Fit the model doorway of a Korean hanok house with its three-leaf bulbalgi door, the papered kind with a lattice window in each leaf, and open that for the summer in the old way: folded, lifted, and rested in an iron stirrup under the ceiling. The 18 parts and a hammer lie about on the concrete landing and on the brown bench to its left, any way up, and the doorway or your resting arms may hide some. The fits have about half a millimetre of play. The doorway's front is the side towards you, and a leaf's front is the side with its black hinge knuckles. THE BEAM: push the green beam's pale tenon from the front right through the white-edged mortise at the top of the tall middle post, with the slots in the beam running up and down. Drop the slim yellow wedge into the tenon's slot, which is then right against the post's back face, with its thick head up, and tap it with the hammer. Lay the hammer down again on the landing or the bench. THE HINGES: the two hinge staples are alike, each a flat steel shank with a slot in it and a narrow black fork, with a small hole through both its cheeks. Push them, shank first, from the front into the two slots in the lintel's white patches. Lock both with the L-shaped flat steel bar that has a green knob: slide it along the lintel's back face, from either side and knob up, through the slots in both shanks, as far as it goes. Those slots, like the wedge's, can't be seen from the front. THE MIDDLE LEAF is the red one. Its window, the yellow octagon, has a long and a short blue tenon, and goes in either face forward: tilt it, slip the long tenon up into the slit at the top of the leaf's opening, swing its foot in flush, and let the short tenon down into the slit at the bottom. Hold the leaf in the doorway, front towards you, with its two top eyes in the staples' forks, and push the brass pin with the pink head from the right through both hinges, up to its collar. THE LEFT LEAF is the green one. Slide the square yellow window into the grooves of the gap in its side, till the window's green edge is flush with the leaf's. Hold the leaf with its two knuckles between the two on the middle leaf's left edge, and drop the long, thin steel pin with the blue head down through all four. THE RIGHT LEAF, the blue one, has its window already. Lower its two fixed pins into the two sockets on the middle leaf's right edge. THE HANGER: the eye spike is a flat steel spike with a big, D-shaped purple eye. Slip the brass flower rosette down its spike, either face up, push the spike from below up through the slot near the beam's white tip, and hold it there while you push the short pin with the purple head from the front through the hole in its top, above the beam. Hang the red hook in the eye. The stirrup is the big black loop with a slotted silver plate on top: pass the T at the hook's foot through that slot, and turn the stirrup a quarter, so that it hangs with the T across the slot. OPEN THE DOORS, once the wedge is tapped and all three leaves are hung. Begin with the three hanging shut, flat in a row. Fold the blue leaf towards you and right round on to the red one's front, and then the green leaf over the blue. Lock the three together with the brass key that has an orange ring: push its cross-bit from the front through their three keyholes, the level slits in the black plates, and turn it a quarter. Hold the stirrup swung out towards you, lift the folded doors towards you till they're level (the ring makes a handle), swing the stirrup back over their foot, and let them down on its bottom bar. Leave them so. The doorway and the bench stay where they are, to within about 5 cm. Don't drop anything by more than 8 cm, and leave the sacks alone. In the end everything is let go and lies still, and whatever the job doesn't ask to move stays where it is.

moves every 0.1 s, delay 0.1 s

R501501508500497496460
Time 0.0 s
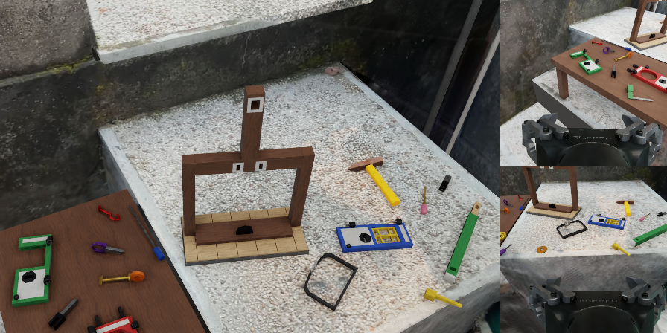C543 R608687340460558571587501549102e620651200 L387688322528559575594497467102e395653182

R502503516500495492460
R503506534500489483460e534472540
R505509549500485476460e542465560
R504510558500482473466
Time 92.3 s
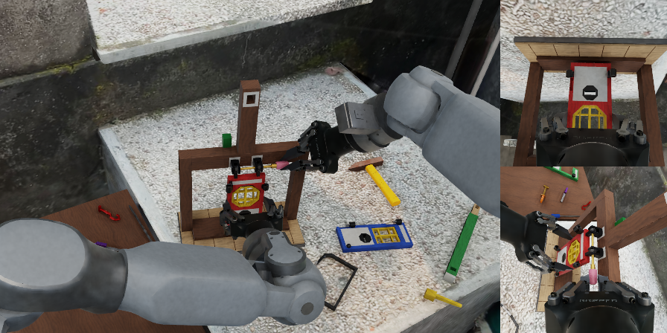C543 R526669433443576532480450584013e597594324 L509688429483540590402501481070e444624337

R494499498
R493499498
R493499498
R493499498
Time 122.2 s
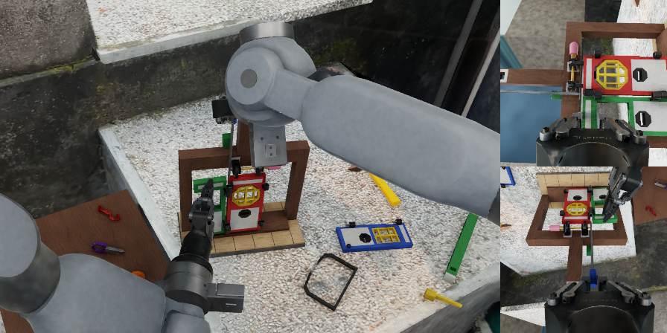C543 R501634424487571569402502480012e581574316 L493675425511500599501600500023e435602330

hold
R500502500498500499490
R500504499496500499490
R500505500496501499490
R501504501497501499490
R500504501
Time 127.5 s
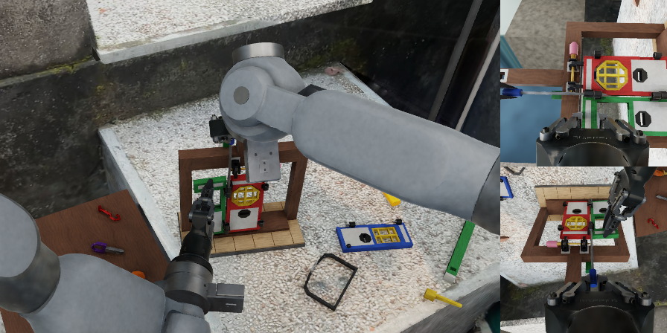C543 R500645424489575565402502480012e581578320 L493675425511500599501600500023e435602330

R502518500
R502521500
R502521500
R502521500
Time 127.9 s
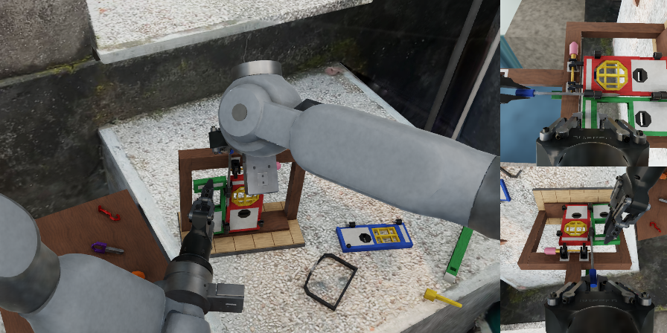C543 R500651424489575565402502480012e581580321 L493675425511500599501600500023e435602330

R502522499
R502521499500500500490
R502520499e505512507
R501516499e505511507
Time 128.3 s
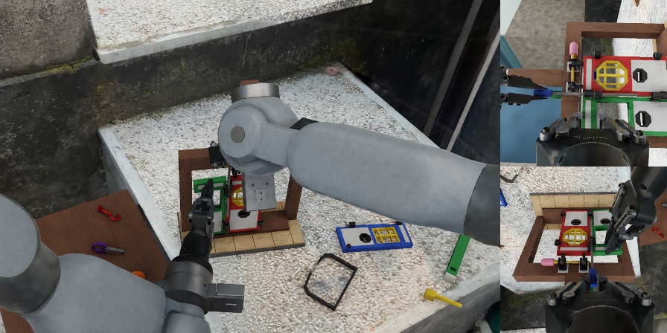C543 R500658424489574566402502480012e582582323 L493675425511500599501600500023e435602330

R501511499
R501505500
R501503500
R501502500
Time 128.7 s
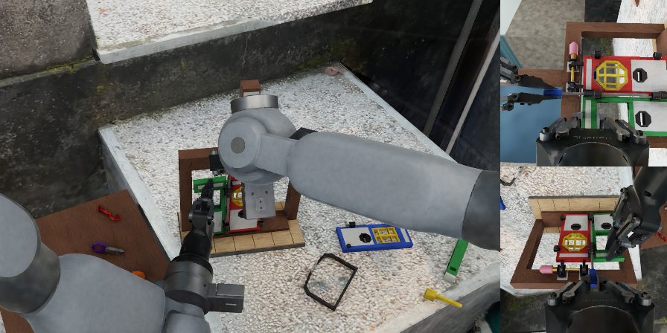C543 R501661424489575566402502480012e583584325 L493676425511500599501600500023e435602330

R501502500
R501502500
R501502500
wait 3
R501502499502500501490
R501504498504500501490
R501506498504500501490
R501506499
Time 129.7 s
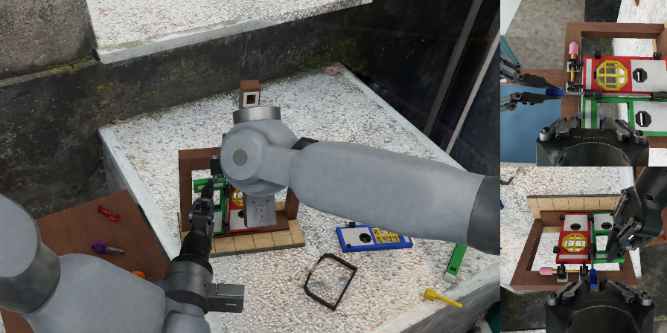C543 R501662423488572568402502481012e584585325 L493676425511500599501600500023e435602330

R501506499
R501507500
R501508499
R501509499
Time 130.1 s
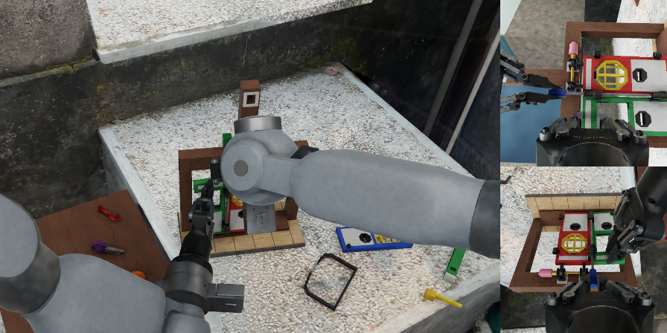C543 R501663423487571570402502481012e585586325 L493676425511500599501600500023e435602330

R501509499
R501509499
R501509498
R501509498
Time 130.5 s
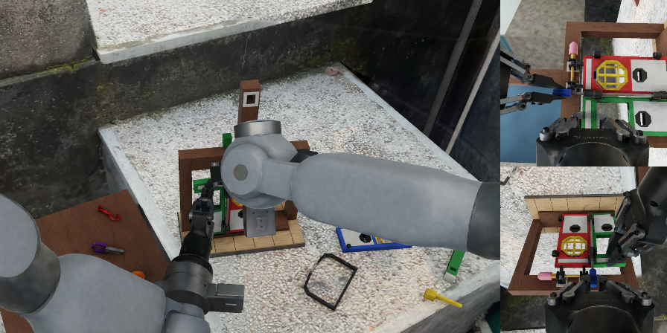C543 R501665423487571570402501481012e585586325 L493676425511500599501600500023e435602330

R501509499
R501510499
R501509499
R501508499
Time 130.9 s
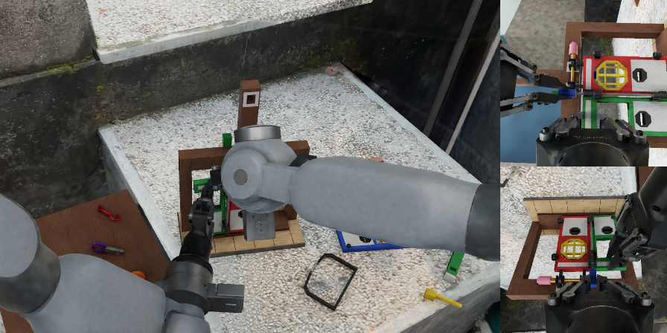C543 R501667423487571570402501481012e585587326 L493676425511500599501600500023e435602330

R501509499
R501509499
R501508499
R501506499
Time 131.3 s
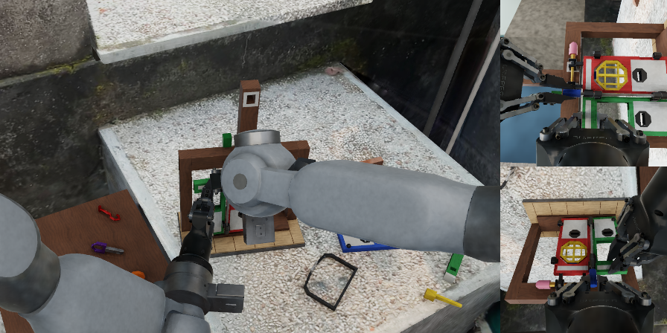C543 R501669423487571570402501481011e585588326 L493676425511500599501600500023e435602330

R501505499
R501504499
R501504499
R501503499
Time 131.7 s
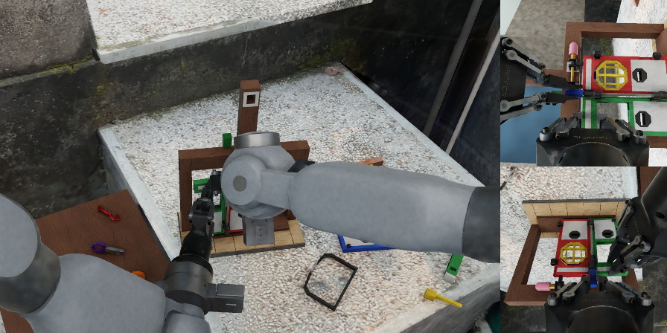C543 R501670423487571569402501481011e584588327 L493676425511500599501600500023e435602330

hold
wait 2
R500501499499500499514 L500500500500501500514
R500501499499500499513 L500500500500501500514
R500500500500500500511 L499501500500500500512
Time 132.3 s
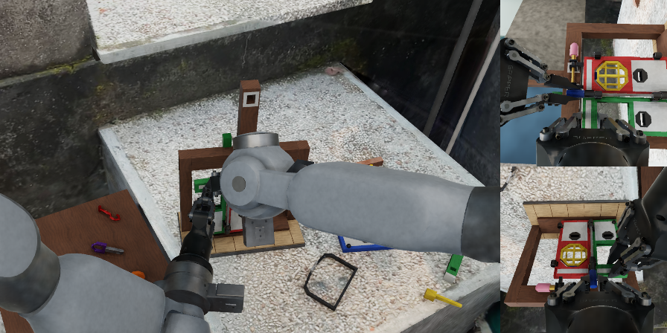C543 R501671423488572569402502481016e584588327 L494675425512500599501600500028e435602330

R499496502 L500502499
R498496502 L500502499
R498495502 L500503499
R499495502 L500503499
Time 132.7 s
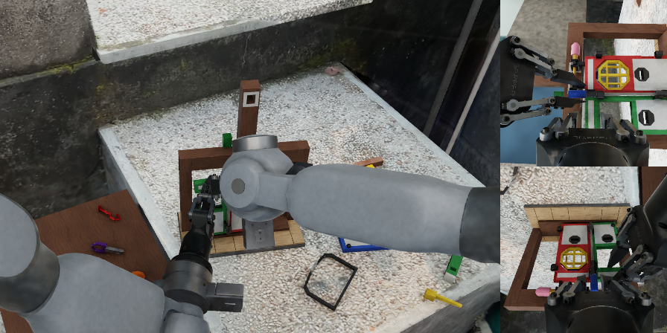C543 R501672422488572568402503480023e584588327 L493675425512499599501600501036e435602330

R499495502 L500503499
R498495502
R498494502
R498494502
R498494502
R498495502
R498495502
R499495502
R499495502
R499495502
R499495502
R499495502
R499496502
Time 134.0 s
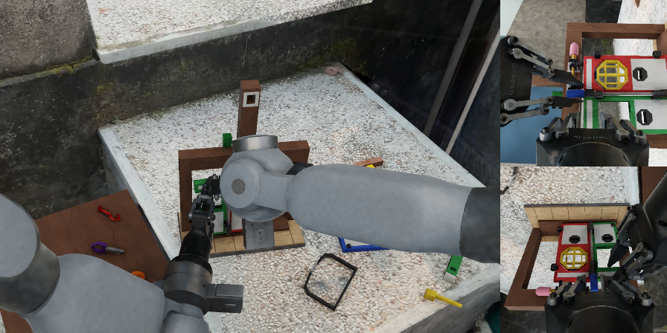C543 R501671422488572569402502481023e584588327 L493675425512500599501600500036e435602330

R499498501
hold
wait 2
R501493495 L500500498
R502488490 L500500495
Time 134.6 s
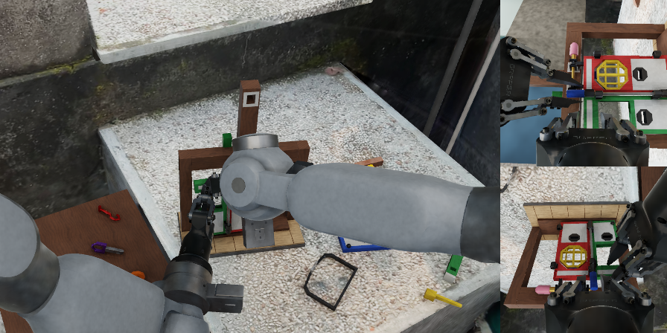C543 R501670423488571569402502481023e584588326 L493675425512500599501600500036e435602330

R503482483 L499499490
R505480478 L498499485
R514487484499501500500 L498499481
R523496491499503500500 L499499480
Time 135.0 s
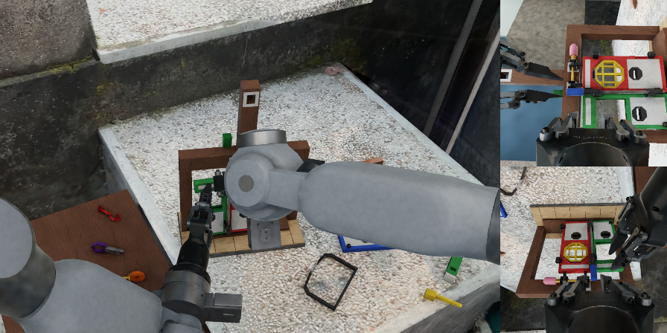C543 R503663417488571569402502481023e589585322 L493676420511500599501600500036e433602330

R542509498498506500500 L497499481
R555516503497508499500 L494498483499500500500
R564520506497510499500 L488498488498499500500e497487494
R564519505498510499500 L483497491498498500500e497484492
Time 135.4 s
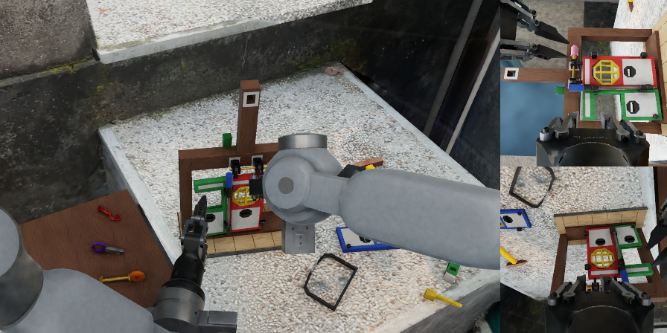C543 R521666416494573568401501490023e598586317 L490676413511501599501600499036e431600329

R566520505498510500500 L475497491497498500500
R565520505498510500500 L470498491496498500500
R566520505497510500500 L465497491496498500500
R565520505497510499500 L465497490495498500500
